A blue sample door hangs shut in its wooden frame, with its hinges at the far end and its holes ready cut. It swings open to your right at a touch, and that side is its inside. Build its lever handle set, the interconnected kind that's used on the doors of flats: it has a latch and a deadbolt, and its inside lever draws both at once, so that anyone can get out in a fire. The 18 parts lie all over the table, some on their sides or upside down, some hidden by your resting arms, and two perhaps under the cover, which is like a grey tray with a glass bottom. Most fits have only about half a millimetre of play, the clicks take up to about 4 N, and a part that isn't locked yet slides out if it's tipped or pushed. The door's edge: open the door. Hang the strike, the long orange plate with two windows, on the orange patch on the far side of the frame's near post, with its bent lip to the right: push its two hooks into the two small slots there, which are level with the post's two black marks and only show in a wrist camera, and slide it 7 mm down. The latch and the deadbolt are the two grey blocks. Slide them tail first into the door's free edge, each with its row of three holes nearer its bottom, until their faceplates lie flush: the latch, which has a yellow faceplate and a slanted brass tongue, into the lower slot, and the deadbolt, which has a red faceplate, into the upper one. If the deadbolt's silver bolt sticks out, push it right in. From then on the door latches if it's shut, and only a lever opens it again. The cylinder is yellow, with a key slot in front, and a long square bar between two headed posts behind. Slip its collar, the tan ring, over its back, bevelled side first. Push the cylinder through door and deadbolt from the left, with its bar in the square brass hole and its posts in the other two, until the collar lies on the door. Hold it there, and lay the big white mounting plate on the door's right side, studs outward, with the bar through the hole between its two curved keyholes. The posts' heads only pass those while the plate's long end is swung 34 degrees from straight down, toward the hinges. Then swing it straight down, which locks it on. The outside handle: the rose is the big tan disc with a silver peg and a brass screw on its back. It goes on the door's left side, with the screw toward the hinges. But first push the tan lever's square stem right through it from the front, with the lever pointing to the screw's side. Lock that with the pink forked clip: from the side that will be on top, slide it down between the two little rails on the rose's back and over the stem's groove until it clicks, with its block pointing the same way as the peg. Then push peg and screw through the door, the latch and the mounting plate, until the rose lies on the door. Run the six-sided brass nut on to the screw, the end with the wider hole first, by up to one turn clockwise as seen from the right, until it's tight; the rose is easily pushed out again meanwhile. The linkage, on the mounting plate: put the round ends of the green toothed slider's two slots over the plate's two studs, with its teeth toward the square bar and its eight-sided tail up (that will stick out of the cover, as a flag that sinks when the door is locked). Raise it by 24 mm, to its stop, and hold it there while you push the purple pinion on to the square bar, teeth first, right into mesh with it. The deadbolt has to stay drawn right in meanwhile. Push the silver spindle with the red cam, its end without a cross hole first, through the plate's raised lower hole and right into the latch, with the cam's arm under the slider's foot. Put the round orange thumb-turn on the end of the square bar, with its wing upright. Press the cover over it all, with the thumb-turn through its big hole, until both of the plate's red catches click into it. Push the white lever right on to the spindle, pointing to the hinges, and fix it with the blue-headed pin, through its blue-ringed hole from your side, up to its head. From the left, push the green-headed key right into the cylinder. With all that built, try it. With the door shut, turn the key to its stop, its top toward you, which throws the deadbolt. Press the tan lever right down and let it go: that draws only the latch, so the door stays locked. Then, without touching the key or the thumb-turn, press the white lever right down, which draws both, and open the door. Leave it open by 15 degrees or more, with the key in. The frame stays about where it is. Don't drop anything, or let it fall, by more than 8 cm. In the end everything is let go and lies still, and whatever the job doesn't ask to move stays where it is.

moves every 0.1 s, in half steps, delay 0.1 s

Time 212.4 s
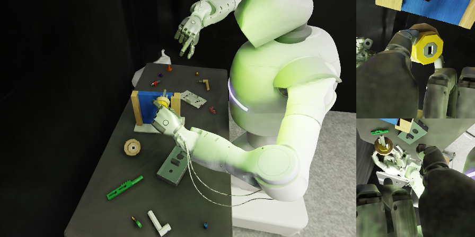C546 R505615461463583458550556566060e590583550 L481647409473539588413451495042e561613313

R504504499508496508500 L493524494494498513490
R504504499509496506500 L495524497496498509490
R502506499509496506500 L493524496496498509490
R503508497508496508500 L493526496496498509490
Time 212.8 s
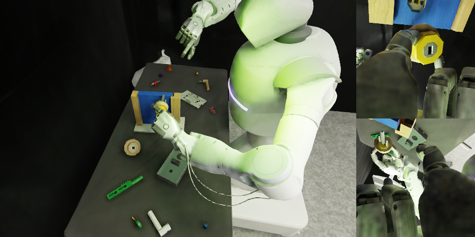C546 R506617461459583463544554572060e590583550 L479653407467540585418443495042e559616315

R505508497508496508500 L493526496495498511490e504526509
R504506499509496506500 L495526497495498511490e506530510
R502506499509498506500 L495528497496498509490
R502504499505498505500 L496518499498498506490
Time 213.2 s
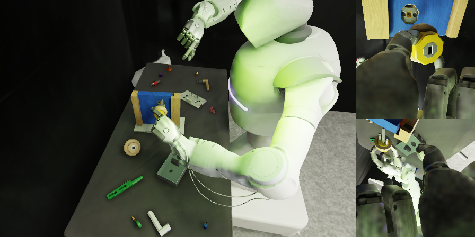C546 R507618460456583466539552576060e590583550 L478658407463541584422437496042e559620317

R503506497507496506500 L496518499497500505490
R503510495512494509500 L495524497496500509490
R504514493514494510500 L493526496495498511490e507530512
R504514493514494510500 L494526498496498509490e509534513
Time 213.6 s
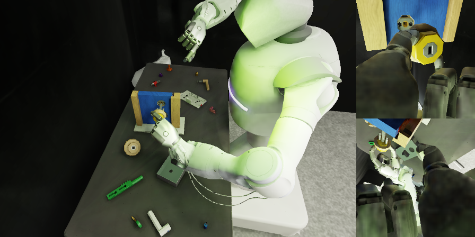C546 R508620460451582471533548581060e589582549 L477663406460541582427432497042e558623319

R501508496509496506500 L496518499
R500512492511496507500 L499506510
R502520486516494510500 L502500517
R504524485518492511500 L503500521e506520508
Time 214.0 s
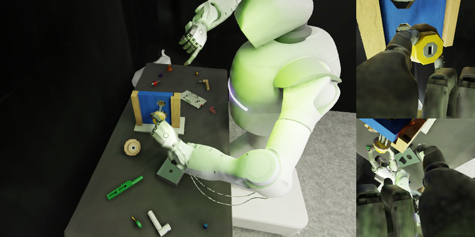C546 R508623458447582477527542586060e587581549 L476667407458541581428430498042e559627321

R503514490511494507500 L501500513e513524507
R499512489510496503500 L501504504
R496518484512494503500
R497522481512494503500
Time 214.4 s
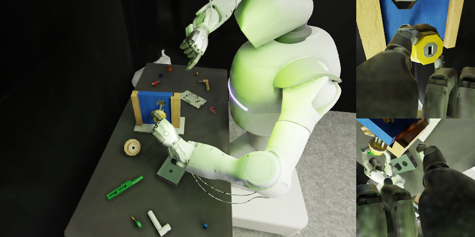C546 R508627455444581482521535591060e583577547 L476667409458541581428430498042e560630322

R497522481512494503500
R496522482514494504500e469464477 Le514516502
R499514489508496502500e482470483 Le518520503
R495510486506498502500
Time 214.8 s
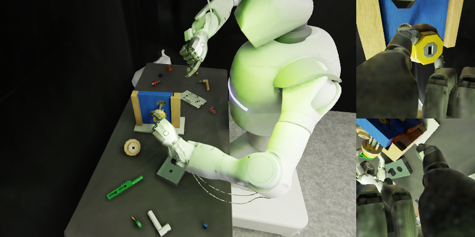C546 R508631452443581487517527595060e577572543 L476667409458541581429430498042e561631322

R492514481507498498500
R493518480507496498500
R493520480507496498500
R493520480507498498500 Le512514503
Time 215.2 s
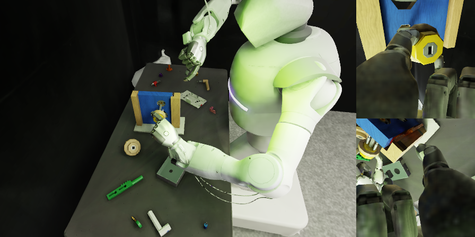C546 R506634448444582490515522596060e572568539 L476667409458541581428430498042e562633322

R493520480507498498500 Le514516504
R495520480507496498500
R496516482505498497500
R494514484505498497500e476482473
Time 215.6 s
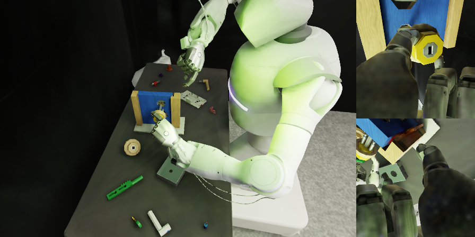C546 R505638444445583493513517598060e565566534 L476667409458541581428430498042e564635323

R494514484505498497500e477482471
R496512484505498497500 Le510512503
R495512486 Le512514503
R495512488502498499500
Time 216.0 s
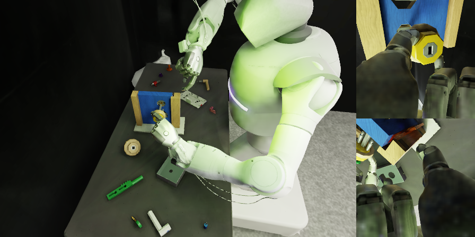C546 R504641441447584495512514598060e561563529 L476667409458541581429430498042e565635323

R497510489505498497500
R499508489
R498508491
R496508493502500499500
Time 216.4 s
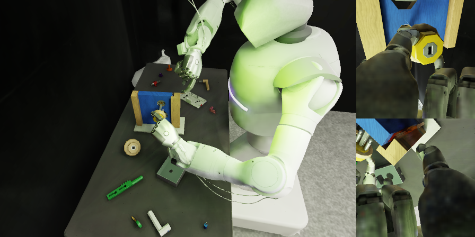C546 R503643439448585496511511599060e558563526 L476667409458541581428430498042e566636323

R496506493 Le509512504
R500506492 Le511512505
R501504496
R499504498501500498500
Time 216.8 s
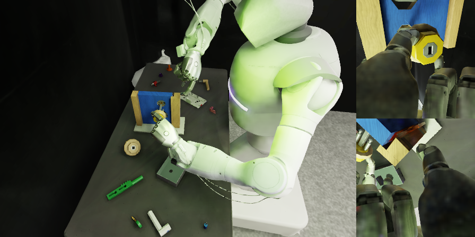C546 R502644438448585497511510599060e556563524 L476667409458541581428430498042e567638324

R497504497
R497506495
R497506495
R497506497502498501500
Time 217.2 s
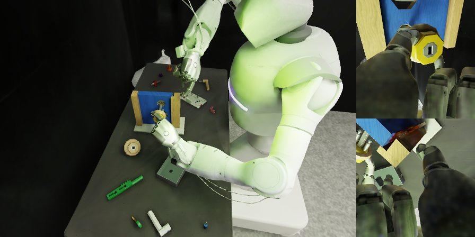C546 R502645438449586498511509599060e555563523 L476667409458541581428430498042e567638324

R497506497
R499506498 Le509510504
R499506498 Le509512504
R497506497
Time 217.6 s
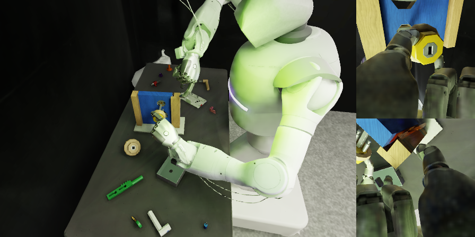C546 R501646437448586498511508599060e554563522 L476667409458541581428430498042e567639324

R497506497
R499504498
hold
hold
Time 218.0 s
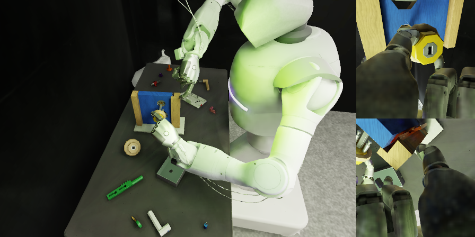C546 R501647437448586498511508599060e553564521 L476667409458541581428430498042e568639324

hold
R496506499
R494510498
R494512500
R494510500
R494508498
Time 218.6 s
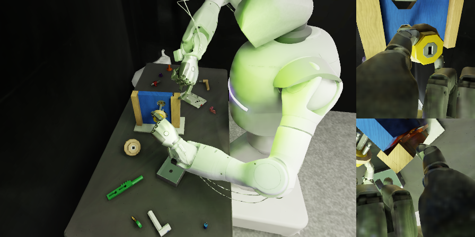C546 R500649437448586498510509599060e552565521 L476667409458541581428430498042e568639324

R494508498
R496508499
R498506499
R498506501
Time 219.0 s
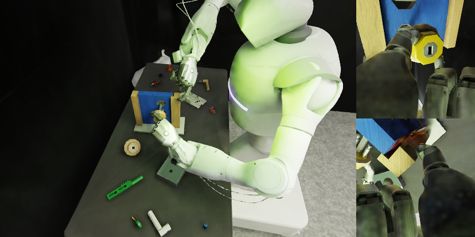C546 R499651437448586498510509599060e551565520 L476667409458541581428430498042e568639324

R496506501
R496506499e495494488
R496506499501500498500e495492488
R496506499
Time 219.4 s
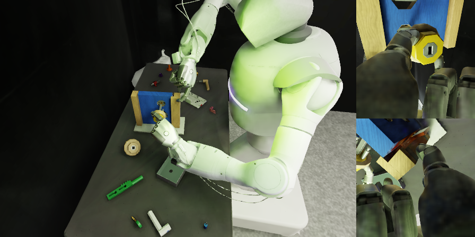C546 R498652437448586498510508599060e551565519 L476667409458541581428430498042e568639324

R498506499
R498506499
R496506499
R496506501
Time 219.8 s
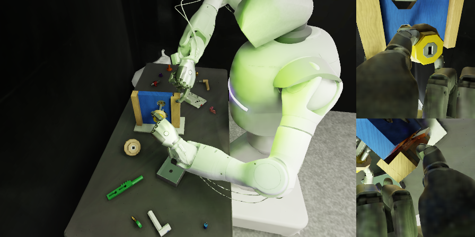C546 R497653437449586498511508599060e550565518 L476667409458541581428430498042e568639324

R498504501
R498502499500500500460
R501502498500500500460
R500500500500500500462
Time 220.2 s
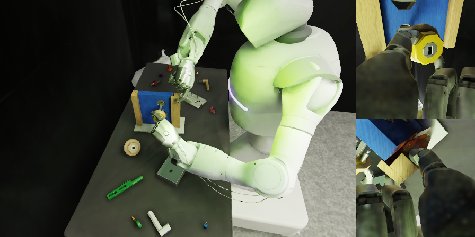C546 R497654436449586498510508599041e549566518 L476667409458541581428430498042e568639324

R498500499500500500462
R500500500500500500462
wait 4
L501498504
L502498507499500502490
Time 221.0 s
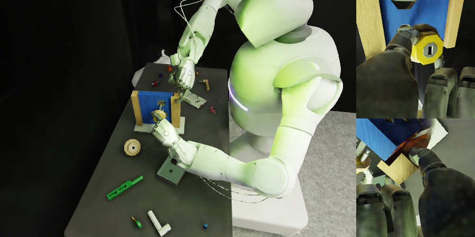C546 R497654436449586498510508599041e549566518 L476667409458541581428430498042e568639324

L500500506
L500498506
L500498506
L500498506
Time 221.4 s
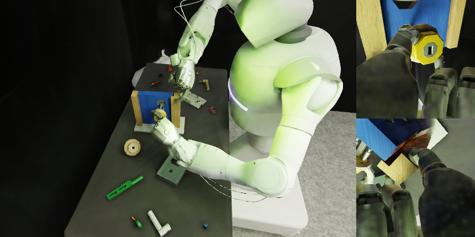C546 R497654436449586498510508599041e549566518 L477667411458541581429430498042e568639325

L499498504
L499500504
L500500506e506510508
L500500508e506512508
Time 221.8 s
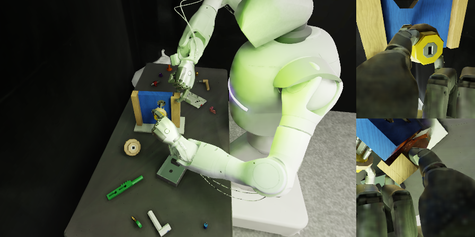C546 R497654436449586498510508599041e549566518 L477666412458541581429430498042e568640325

L501500504
L499500504
L498500506
L500500506
